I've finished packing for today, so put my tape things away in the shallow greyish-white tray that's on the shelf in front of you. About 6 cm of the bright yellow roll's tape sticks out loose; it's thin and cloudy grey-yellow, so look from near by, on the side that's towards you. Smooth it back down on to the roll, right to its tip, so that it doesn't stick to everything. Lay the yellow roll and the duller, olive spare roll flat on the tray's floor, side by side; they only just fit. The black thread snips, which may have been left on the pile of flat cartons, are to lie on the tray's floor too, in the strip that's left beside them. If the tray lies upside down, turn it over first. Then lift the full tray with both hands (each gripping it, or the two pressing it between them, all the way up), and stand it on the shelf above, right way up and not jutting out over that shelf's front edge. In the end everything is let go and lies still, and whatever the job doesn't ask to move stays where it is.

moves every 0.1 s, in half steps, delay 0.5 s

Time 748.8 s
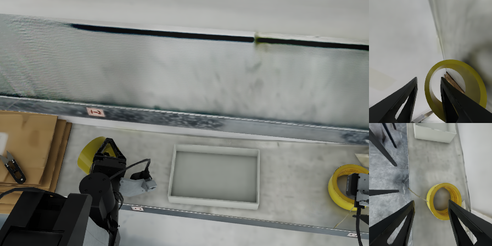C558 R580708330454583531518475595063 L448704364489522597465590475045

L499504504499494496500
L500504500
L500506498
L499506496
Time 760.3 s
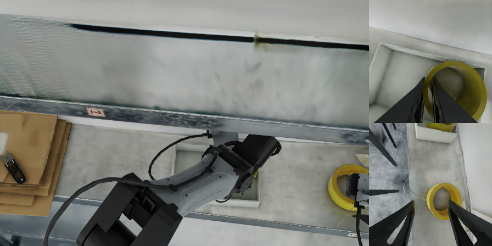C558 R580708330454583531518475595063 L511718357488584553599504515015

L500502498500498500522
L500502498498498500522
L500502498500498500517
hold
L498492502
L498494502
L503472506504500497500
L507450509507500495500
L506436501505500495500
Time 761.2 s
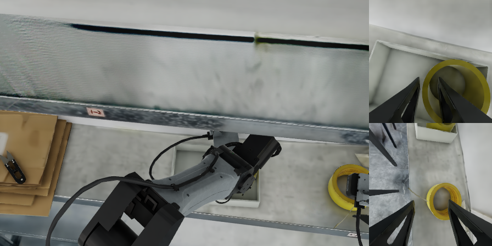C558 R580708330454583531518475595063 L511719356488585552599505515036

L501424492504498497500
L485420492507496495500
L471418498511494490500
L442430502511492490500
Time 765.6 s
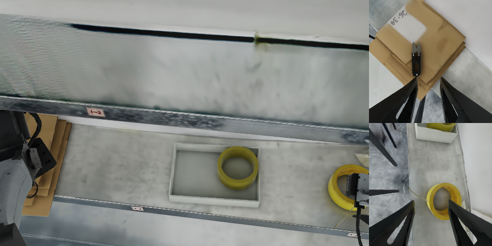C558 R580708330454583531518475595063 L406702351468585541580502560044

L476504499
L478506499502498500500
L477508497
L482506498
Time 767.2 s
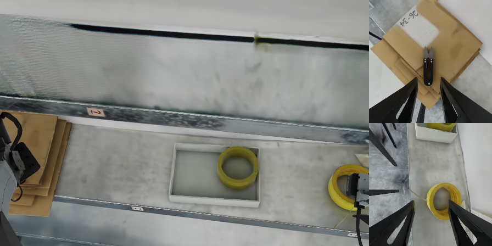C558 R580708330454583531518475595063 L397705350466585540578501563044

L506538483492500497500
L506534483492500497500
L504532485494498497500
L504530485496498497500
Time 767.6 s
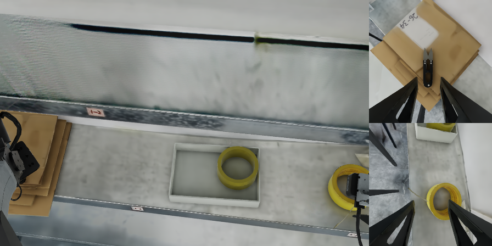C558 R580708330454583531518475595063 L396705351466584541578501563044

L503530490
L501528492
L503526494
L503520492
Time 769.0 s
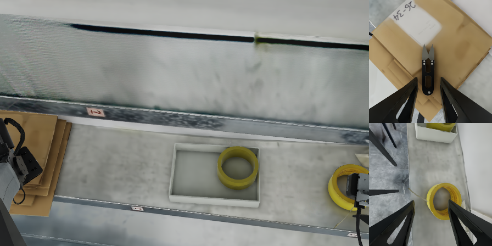C558 R580708330454583531518475595063 L396712351467585540578501563044

hold
L500500500500500502470
L500500500500500502470
L500500500500500500485
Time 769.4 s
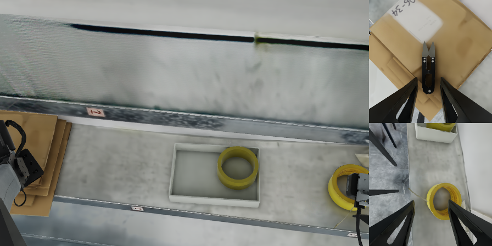C558 R580708330454583531518475595063 L396713351467586539578501563044

L502500500502500500494
L502500500502500500494
L502500500500500500494
L500498500500500500504
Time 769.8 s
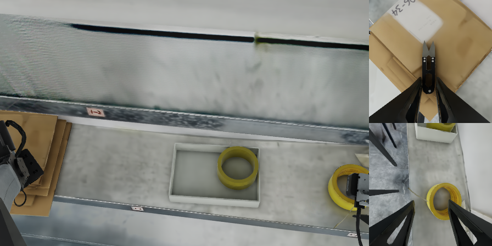C558 R580708330454583531518475595063 L396713350467586539578501563025

hold
hold
hold
L499480506502500502500
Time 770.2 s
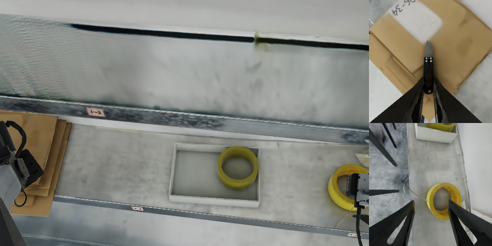C558 R580708330454583531518475595063 L396713350467586539578501563020

L500462512506502503500
L502442512506518503500
L506424513505534505500
L512420515509546507500
L517418518513552510500
L533426520516556512500
L550440515514558512500
L565460505511558509500
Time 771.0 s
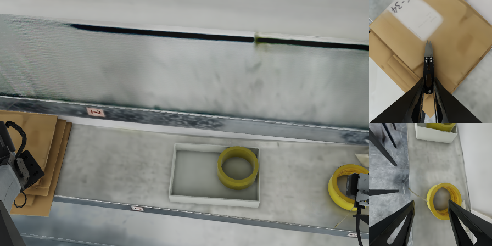C558 R580708330454583531518475595063 L397712349469587538579501561020

L574474496507558507500
L584480497507560507500
L586478497507562507500
L584480495507560507500
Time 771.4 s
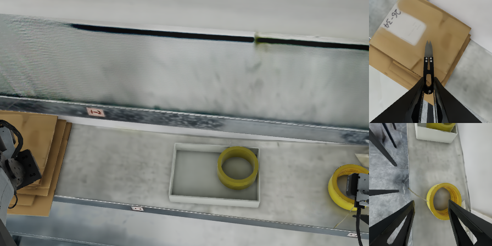C558 R580708330454583531518475595063 L401705349477586546591501542020

L584480493507560507500
L584480493509560507500
L584480493509560507500
L584480491509560507500
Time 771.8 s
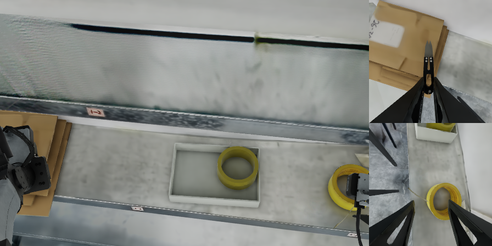C558 R580708330454583531518475595063 L411703348489585552598502518020

L584482491509560507500
L584480491509560505500
L584480491511560505500
L582472497513560506500
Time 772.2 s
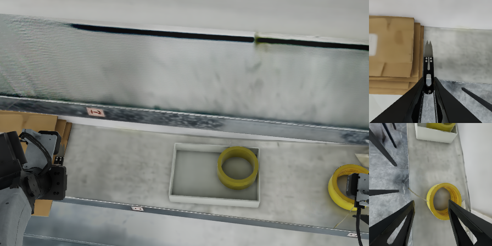C558 R580708330454583531518475595063 L423703345502584554599504491020

L581464503517560506500
L581472501513560504500
L579480502510558503500
L579478506513558504500
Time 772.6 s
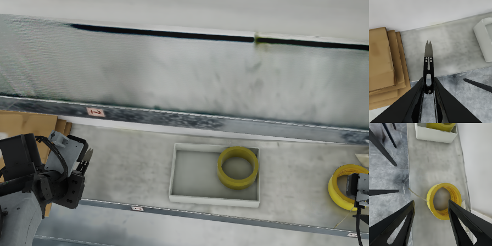C558 R580708330454583531518475595063 L435703343515584551593505464020

L580478510514558502500
L580478514514558502500
L579478518514558502500
L579480520514558502500
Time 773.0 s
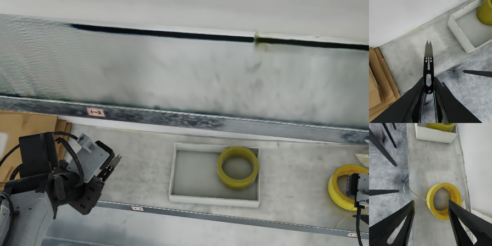C558 R580708330454583531518475595063 L447703341527585546580507440020

L580482522514558500500
L580484522514560500500
L582486523514560500500
L582488525514560498500
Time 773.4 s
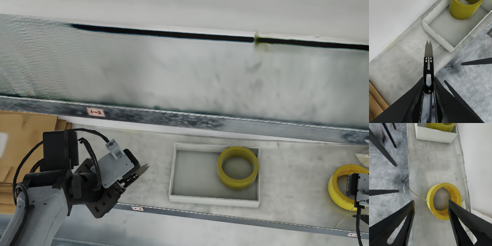C558 R580708330454583531518475595063 L459704339537585537561508421020

L580490526512558498500
L580494526512558498500
L580494528512558496500
L585496529512556496500
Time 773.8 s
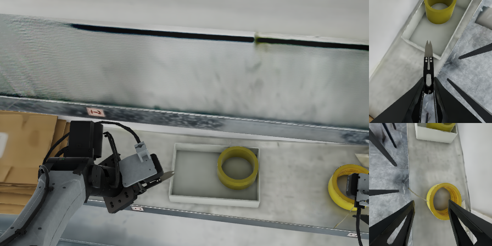C558 R580708330454583531518475595063 L470706340545585526537510407020

L583498529511552494500
L564492524511538494500
L555496517507526493500
L550496514503518494500
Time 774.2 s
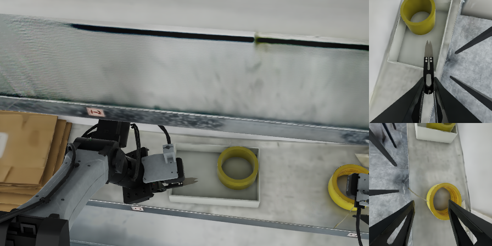C558 R580708330454583531518475595063 L481709342549586513510510401020

L554500511501516494500
L544496510501512494500
L535494507499508494500
L531494508499506492500
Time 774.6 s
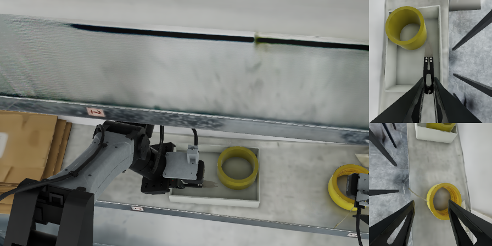C558 R580708330454583531518475595063 L491712344550587503488511401020

L531496506499504492500
L531498506497504492500
L531496504497502494500
L531498506497502494500
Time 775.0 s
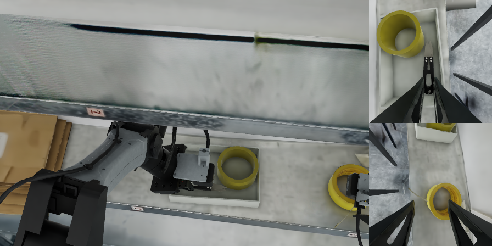C558 R580708330454583531518475595063 L496714344549587499482509402020

L531494506499502494500
L526492511501502494500
L522488513501502494500
L520486515503502492500
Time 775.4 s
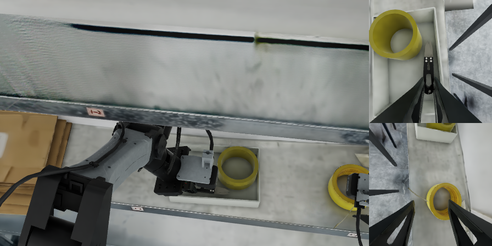C558 R580708330454583531518475595063 L497716343549587496481506402020

L520484515503502492500
L520484515503502492500
L520484515503502492500
L517486510503502494500
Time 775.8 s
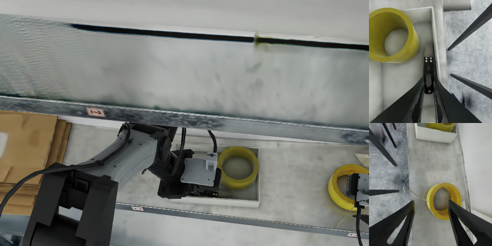C558 R580708330454583531518475595063 L499718342548587494481504402020

L513492504
L508496501
L504498503
hold
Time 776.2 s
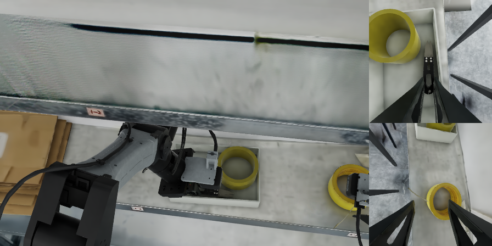C558 R580708330454583531518475595063 L499718343549587494482504402020

hold
hold
hold
L502500500
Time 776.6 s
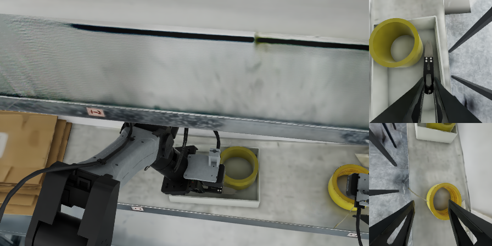C558 R580708330454583531518475595063 L501716343551586494481505402020

L506502501
L512502500
L516504500
L512504498
L510504499
L510504499
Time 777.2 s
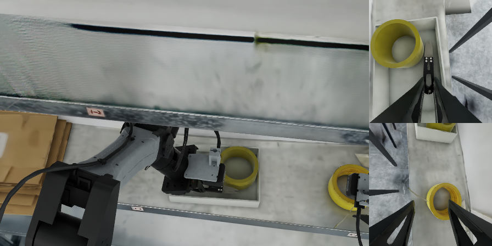C558 R580708330454583531518475595063 L502716344552586495481506402020

L508504499
L506508497
L501512494498498502500
L501516490497498504500
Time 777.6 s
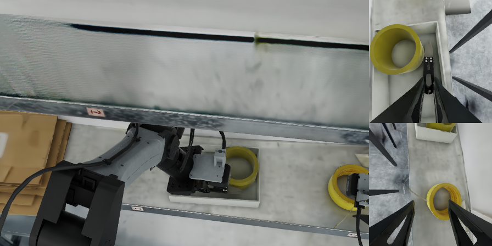C558 R580708330454583531518475595063 L504717343552585495480506402020

L498520484495498505500
L496520484495498505500
L496522484495498505500
L498526484495498505500
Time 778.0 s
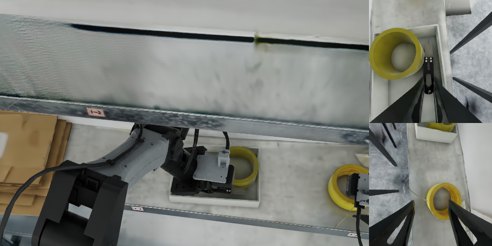C558 R580708330454583531518475595063 L506717343552585495480506402020

L496526482495498507500
L498524484495500507500
L498522486497500506500
L501522492
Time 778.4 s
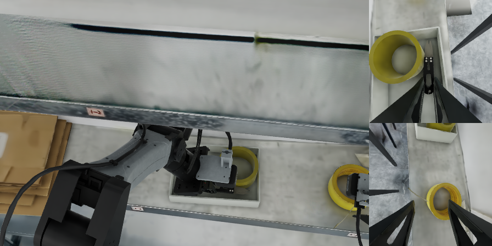C558 R580708330454583531518475595063 L508717343553585495481507402020

L499518494
L495516495
L492510497
L492508499
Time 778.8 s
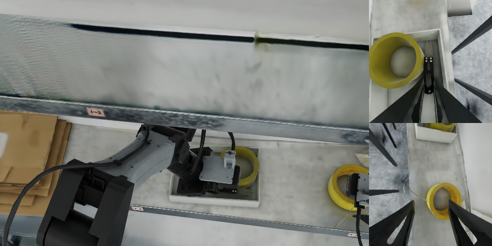C558 R580708330454583531518475595063 L510718343553585495481507402020

L492506499
L492506499
L494506497
L494506497
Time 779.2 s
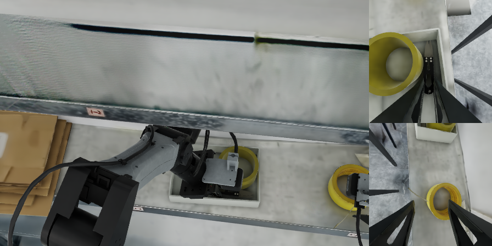C558 R580708330454583531518475595063 L511720342552585494480505402020

L496504497
L496504497
L497504494
L497504494
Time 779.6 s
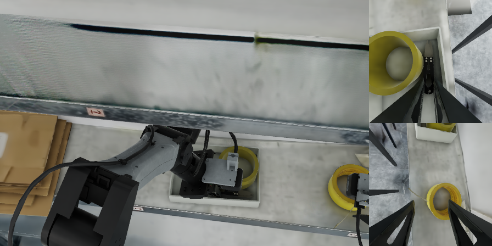C558 R580708330454583531518475595063 L510720343551586495481505402020

L497504494
L497502496
hold
hold
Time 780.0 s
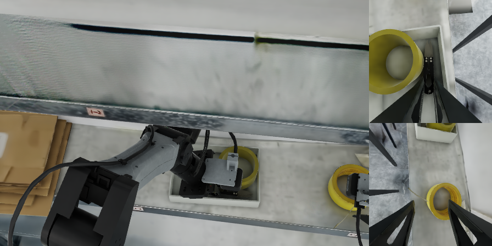C558 R580708330454583531518475595063 L510721343551586495481506402020

hold
L500500498500500498514
L500500498500500498506
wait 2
L502496500
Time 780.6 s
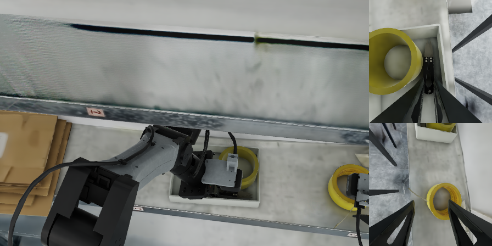C558 R580708330454583531518475595063 L510721342551586495481505402020

L502496500
hold
R502512498494500501500 L499478510506500497500
R505524493488500500500 L498458518510498497500
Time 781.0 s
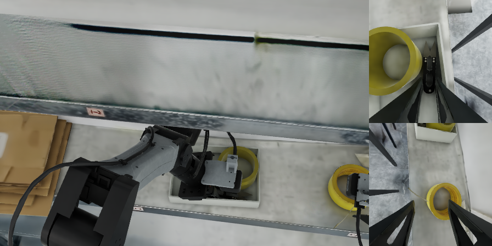C558 R580708330454583531518475595063 L510721342550586494481505402026

R505542493486500502500 L492448513512500496500
R508558497488500502500 L485440506512500498500
R506558499492500499500 L477430509515496492500
R504554497494500499500 L471428512514490486500
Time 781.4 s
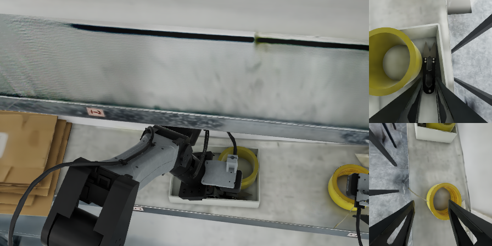C558 R580708330454583531518475595063 L510721342551586494481505402026

R493544493486502502500 L457440508505484477500
R485536494480504505500 L451448511500478472500
R477534495474516505500 L438462506494472469540
R472532500473524508500 L436468500490470467540
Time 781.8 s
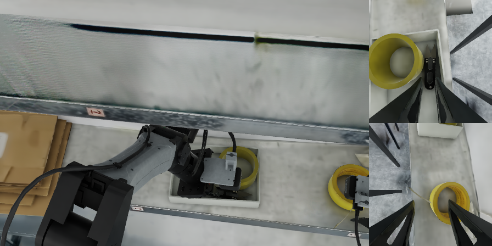C558 R580713330453584528519479596063 L509716342552585497481508402026

R475520507475534507490 L433470497488468467526
R481514513477542507490 L433468499487470465507
R492518517474550505486 L433466499487470465500
R499520522473554506491 L434466501489470465500
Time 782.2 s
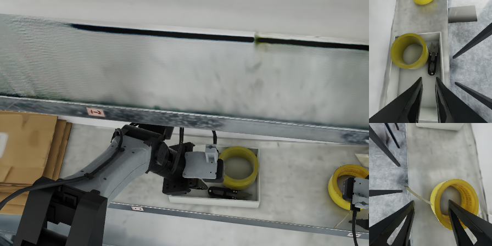C558 R580717330453584525520482596063 L501710344560580504492511401036

R498518514478538505500 L434470501489468465500
R493516507482522504500 L432472501489468465500
R493516505488512502466 L427476500485466466500
R495514505494506501466 L426478502485466466500
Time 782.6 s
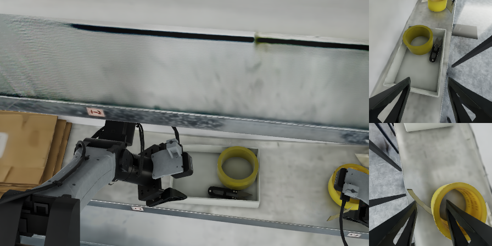C558 R577718333454585525535492593052 L489708343571570511512503401071

R499512504494504499484 L452480502493478475500
R498510502496502499495 L458480502493480477500
R498506502496502499495 L460484499493480477500
R498506502496500499495 L454488500491478477500
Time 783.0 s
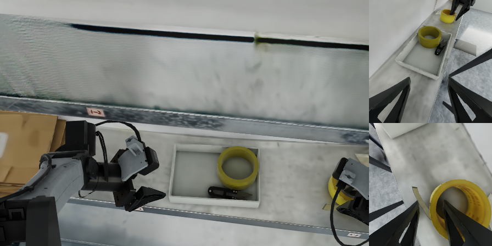C558 R576719334456586526551500586037 L476707343578559520531492405071

R498506502496500499505 L470490500494486483500
R499506504 L476492501494488487500
R499504504 L478496499494490487500
R499504504 L473500497492488487500
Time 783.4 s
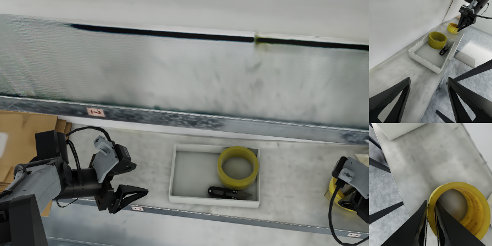C558 R576719335456586526552501585016 L467705344582550529543482411071

R499504504 L476500499492490487500
R500506502 L479504497490490489500
R500506502 L482504498492492489500
R500504500 L482502498492492489500
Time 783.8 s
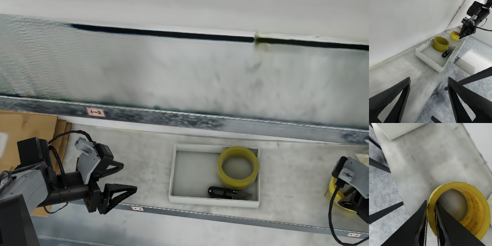C558 R576719335456586526552501585016 L461703344582544536549477416071

R500506498 L482504498492492489500
R500504498 L488504498493494493500
R499504496 L492504497493496495500
R499504496 L496504499495498495500
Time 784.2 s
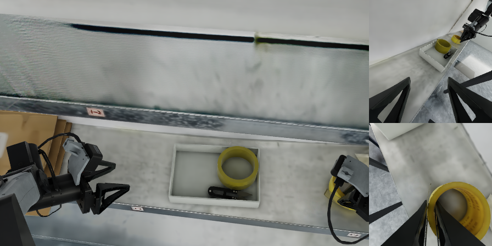C558 R576719335457587525552501585016 L457702344582541540552473419071

R500504498 L496504499496498497500
R500504498 L496504499
R500504498 L496504499
R500504498 L498504498
